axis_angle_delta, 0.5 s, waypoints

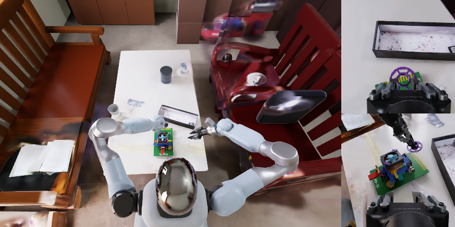R 457 -144 210, 16 63 -76, 89 -43 -17, 40. L 589 42 147, 44 -14 -89, -31 -95 0, 30. Camera -90 32 1383, 53 -3 -85, -3 -100 2

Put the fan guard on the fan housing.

right position: 0.0 0.0 0.0; rotation: 0.72 -0.68 0.16 0.1; gripper: 4.1
left position: -5.5 0.7 1.7; rotation: -0.01 -0.58 -0.82 0.2; gripper: 0.0
